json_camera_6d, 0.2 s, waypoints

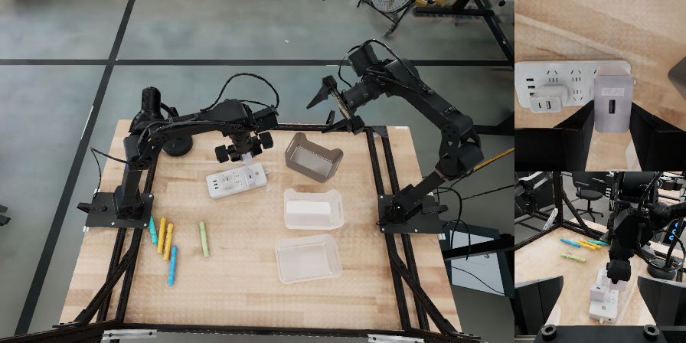R 169 -148 731, -86 48 14, -43 -86 28, 79. L -33 -47 880, 9 38 92, 96 -30 3, 28. Camera 923, 1 -43 -90
{"right": {"position": [0.169, -0.148, 0.731], "rotation": [-0.256, -0.181, -0.950, -0.433, -0.857, 0.280], "gripper": 0.079}, "left": {"position": [-0.033, -0.047, 0.880], "rotation": [-0.282, -0.877, 0.389, 0.955, -0.295, 0.025], "gripper": 0.028}}

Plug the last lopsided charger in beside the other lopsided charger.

{"right": {"position": [0.169, -0.148, 0.732], "rotation": [-0.261, -0.179, -0.949, -0.429, -0.859, 0.280], "gripper": 0.080}, "left": {"position": [-0.034, -0.044, 0.887], "rotation": [-0.277, -0.875, 0.396, 0.961, -0.265, 0.085], "gripper": 0.000}}
